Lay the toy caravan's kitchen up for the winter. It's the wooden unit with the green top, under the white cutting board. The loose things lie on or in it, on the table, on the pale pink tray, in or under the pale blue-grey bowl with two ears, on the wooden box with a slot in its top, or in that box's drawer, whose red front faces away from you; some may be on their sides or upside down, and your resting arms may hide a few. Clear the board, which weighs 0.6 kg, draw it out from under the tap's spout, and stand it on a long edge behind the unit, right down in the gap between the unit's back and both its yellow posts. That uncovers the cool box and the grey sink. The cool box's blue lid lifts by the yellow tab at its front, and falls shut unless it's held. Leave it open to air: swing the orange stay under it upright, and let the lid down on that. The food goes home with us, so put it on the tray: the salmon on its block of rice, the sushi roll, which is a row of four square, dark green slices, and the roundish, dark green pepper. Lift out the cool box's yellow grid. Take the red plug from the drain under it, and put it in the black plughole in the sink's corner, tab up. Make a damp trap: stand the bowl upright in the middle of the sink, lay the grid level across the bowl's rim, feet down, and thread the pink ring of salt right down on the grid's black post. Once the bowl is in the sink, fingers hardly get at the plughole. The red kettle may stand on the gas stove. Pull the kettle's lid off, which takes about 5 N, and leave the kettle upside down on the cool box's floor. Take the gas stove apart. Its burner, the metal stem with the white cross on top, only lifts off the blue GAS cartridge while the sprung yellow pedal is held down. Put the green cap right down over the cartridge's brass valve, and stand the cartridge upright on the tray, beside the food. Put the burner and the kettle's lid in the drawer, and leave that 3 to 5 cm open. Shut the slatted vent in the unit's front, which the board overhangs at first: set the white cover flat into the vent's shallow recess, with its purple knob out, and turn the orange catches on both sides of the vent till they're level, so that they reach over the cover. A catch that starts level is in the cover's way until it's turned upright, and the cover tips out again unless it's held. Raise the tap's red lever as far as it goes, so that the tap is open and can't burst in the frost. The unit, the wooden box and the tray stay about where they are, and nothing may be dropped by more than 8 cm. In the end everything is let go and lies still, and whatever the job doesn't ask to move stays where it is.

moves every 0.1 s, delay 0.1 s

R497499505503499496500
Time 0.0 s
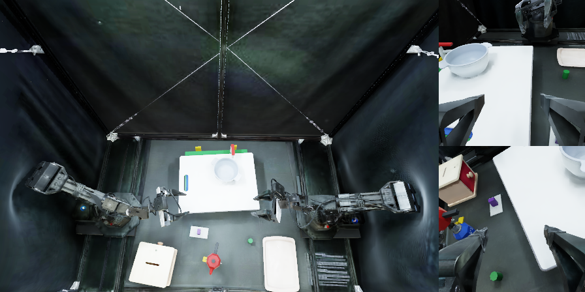C565 R541765303410542506523537590066 L471757305591536523479492597065

R494498511507498492500
R486493523513495486488
R480489532517493481488
R476487539517489476484
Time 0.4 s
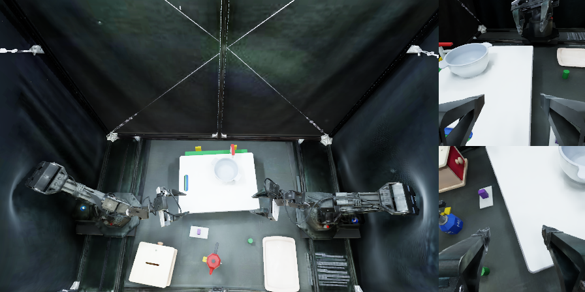C565 R539766307416554507522523595058 L471757305591536523479492597065

R475485542517485473490
R475484542515481472485
R476484542513479472490
R478485538510479476488
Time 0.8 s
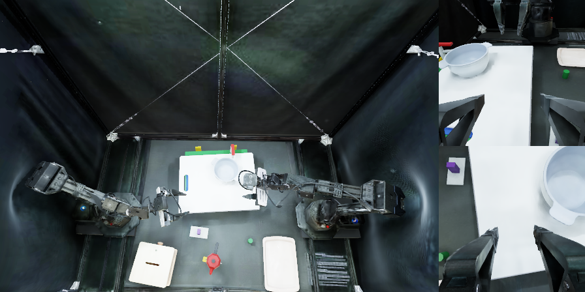C565 R530764320439579505504496600038 L471757305591536523479492597065

R480485534507480479492
R485486526505485486493
R490487519503490491500
R494487512502495497500
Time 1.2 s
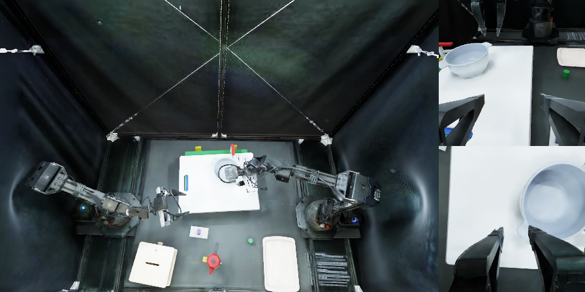C565 R525763330461592500478490597027 L471757305591536523479492597065

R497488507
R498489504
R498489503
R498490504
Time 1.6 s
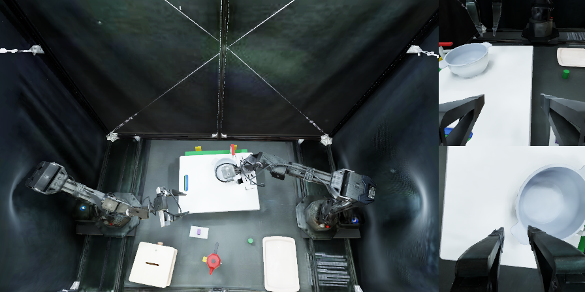C565 R524763332464593500474490596026 L471757305591536523479492597065

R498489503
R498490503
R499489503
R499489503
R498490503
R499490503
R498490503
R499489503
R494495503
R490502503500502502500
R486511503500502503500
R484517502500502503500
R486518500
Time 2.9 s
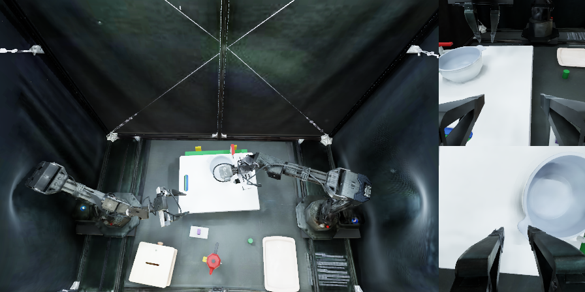C565 R520768334464593501475490596026 L471757305591536523479492597065

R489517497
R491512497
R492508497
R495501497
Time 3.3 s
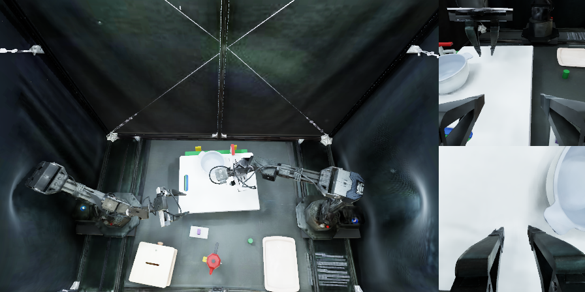C565 R517775334464593501475490596026 L471757305591536523479492597065

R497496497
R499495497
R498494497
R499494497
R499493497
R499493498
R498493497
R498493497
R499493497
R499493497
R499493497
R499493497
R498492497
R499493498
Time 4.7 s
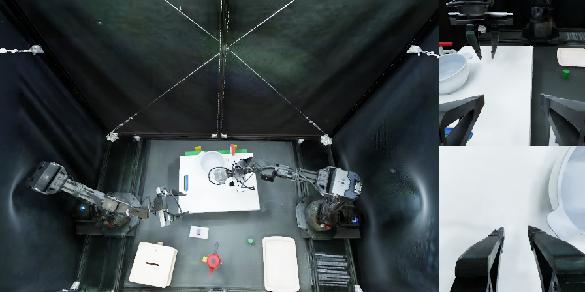C565 R517777333464593500475490596026 L471757305591536523479492597065

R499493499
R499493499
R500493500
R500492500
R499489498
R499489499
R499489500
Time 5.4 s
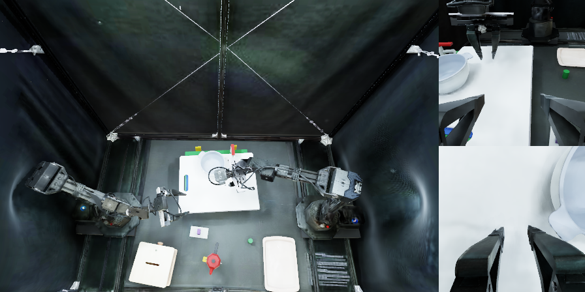C565 R517777333464593500476491597026 L471757305591536523479492597065

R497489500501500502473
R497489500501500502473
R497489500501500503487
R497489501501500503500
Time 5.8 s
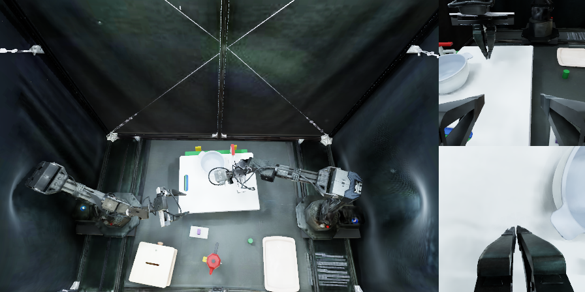C565 R517777333465594500476491597000 L471757305591536523479492597065

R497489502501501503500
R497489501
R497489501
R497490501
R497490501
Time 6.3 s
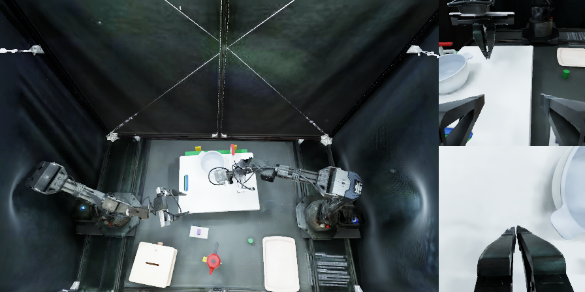C565 R517777333464593500476491597000 L471757305591536523479492597065

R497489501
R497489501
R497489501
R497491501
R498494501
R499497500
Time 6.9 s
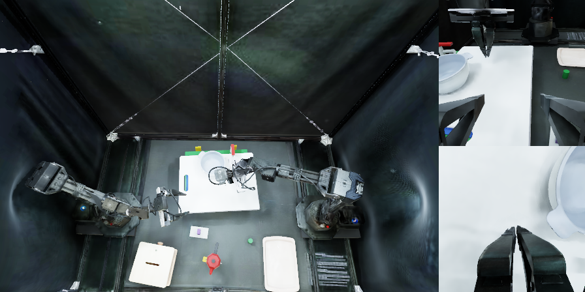C565 R517775333463593500476490597000 L471757305591536523479492597065

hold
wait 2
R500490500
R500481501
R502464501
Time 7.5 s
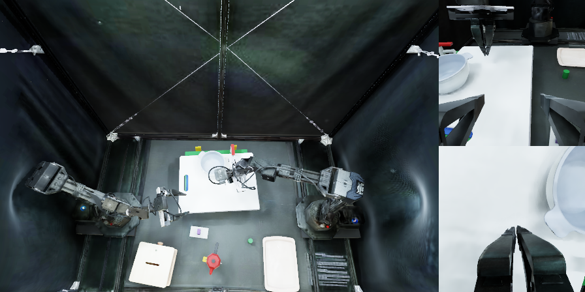C565 R516772333462593501476490597000 L471757305591536523479492597065

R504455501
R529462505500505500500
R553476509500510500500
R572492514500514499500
